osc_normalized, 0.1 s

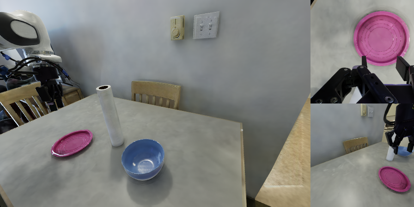R 487 148 203, -16 -13 -98, 71 67 -21, 50. Camera 286 -468 429, 76 47 -45, 49 -87 -8

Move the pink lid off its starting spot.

[0.053, 0.011, -0.073, -0.003, -0.002, -0.082, -0.14]
